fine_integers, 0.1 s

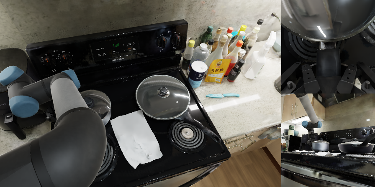R 699 159 106, -10 -26 -96, -94 34 0, 1. Camera 159 5 847, 54 -26 -80, -42 -91 1
69863,15889,10649,16646,-23806,2299,58

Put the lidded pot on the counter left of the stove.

69921,15924,13380,16657,-23831,2327,22
